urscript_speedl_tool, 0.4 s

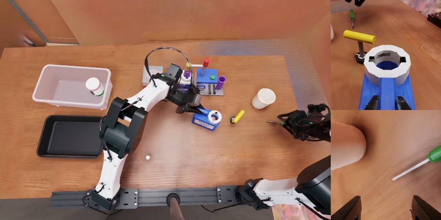R 476 720 220, -22 85 49, 61 51 -61, 45. L 136 696 259, 86 35 -38, -40 0 -92, 14. Camera 801, -1 94 35, 100 1 0

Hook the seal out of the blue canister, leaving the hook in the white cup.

speedl(in_tool([0.097, 0.046, -0.015, -0.58, -0.25, 1.10]), a=5) # right
rq_move(151) # right
speedl(in_tool([0.000, 0.000, 0.000, 0.00, 0.00, 0.00]), a=5) # left
rq_move(255) # left
